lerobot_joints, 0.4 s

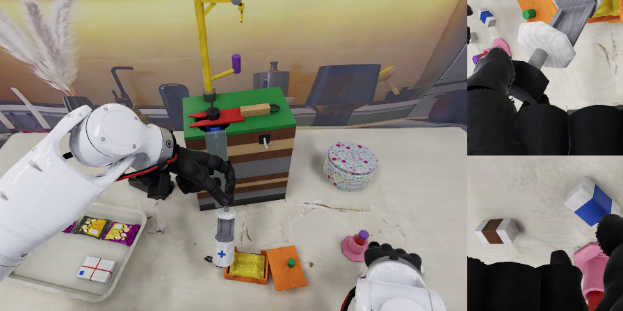R joints -121 -69 78 -128 -104 37 57, 294 -290 58, 6 5 -100, -64 77 0, 31, tips -34 -123 207, -20 -155 204, -30 -119 117, -5 -123 123, 0 -119 94. L joints 53 -54 -50 -102 6 26 -58, 400 16 210, -49 -73 -48, 79 -14 -60, 23, tips -3 122 219, 1 151 207, -11 112 130, -3 124 111, 16 121 105. Camera 71 -10 673, 69 2 -72, -2 -100 -4
{"right_j1.pos": -120.5, "right_j2.pos": -68.9, "right_j3.pos": 78.5, "right_j4.pos": -127.9, "right_j5.pos": -104.0, "right_j6.pos": 36.7, "right_j7.pos": 57.2, "right_grip.pos": 33, "right_thumb_x.pos": -33.8, "right_thumb_y.pos": -123.3, "right_thumb_z.pos": 207.0, "right_index_x.pos": -20.0, "right_index_y.pos": -154.5, "right_index_z.pos": 204.4, "right_middle_x.pos": -29.6, "right_middle_y.pos": -119.0, "right_middle_z.pos": 116.6, "right_ring_x.pos": -5.0, "right_ring_y.pos": -123.0, "right_ring_z.pos": 122.7, "right_little_x.pos": 0.3, "right_little_y.pos": -118.7, "right_little_z.pos": 94.1, "left_j1.pos": 53.1, "left_j2.pos": -54.2, "left_j3.pos": -50.1, "left_j4.pos": -102.4, "left_j5.pos": 5.7, "left_j6.pos": 26.3, "left_j7.pos": -57.6, "left_grip.pos": 25, "left_thumb_x.pos": -2.5, "left_thumb_y.pos": 121.8, "left_thumb_z.pos": 219.1, "left_index_x.pos": 0.6, "left_index_y.pos": 150.7, "left_index_z.pos": 206.5, "left_middle_x.pos": -11.0, "left_middle_y.pos": 112.5, "left_middle_z.pos": 130.2, "left_ring_x.pos": -3.2, "left_ring_y.pos": 123.6, "left_ring_z.pos": 110.8, "left_little_x.pos": 16.4, "left_little_y.pos": 121.2, "left_little_z.pos": 105.2}

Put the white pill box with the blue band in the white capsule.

{"right_j1.pos": -119.2, "right_j2.pos": -71.6, "right_j3.pos": 77.1, "right_j4.pos": -121.1, "right_j5.pos": -103.5, "right_j6.pos": 39.9, "right_j7.pos": 52.1, "right_grip.pos": 36, "right_thumb_x.pos": -33.1, "right_thumb_y.pos": -123.9, "right_thumb_z.pos": 206.9, "right_index_x.pos": -20.0, "right_index_y.pos": -154.5, "right_index_z.pos": 204.4, "right_middle_x.pos": -29.6, "right_middle_y.pos": -119.0, "right_middle_z.pos": 116.6, "right_ring_x.pos": -5.0, "right_ring_y.pos": -123.0, "right_ring_z.pos": 122.7, "right_little_x.pos": 0.2, "right_little_y.pos": -118.8, "right_little_z.pos": 94.0, "left_j1.pos": 53.1, "left_j2.pos": -54.2, "left_j3.pos": -50.1, "left_j4.pos": -102.4, "left_j5.pos": 5.7, "left_j6.pos": 26.3, "left_j7.pos": -57.6, "left_grip.pos": 0, "left_thumb_x.pos": -3.0, "left_thumb_y.pos": 121.9, "left_thumb_z.pos": 219.1, "left_index_x.pos": 0.4, "left_index_y.pos": 151.2, "left_index_z.pos": 206.9, "left_middle_x.pos": -11.0, "left_middle_y.pos": 112.5, "left_middle_z.pos": 130.2, "left_ring_x.pos": -3.2, "left_ring_y.pos": 123.6, "left_ring_z.pos": 110.8, "left_little_x.pos": 16.4, "left_little_y.pos": 121.2, "left_little_z.pos": 105.2}
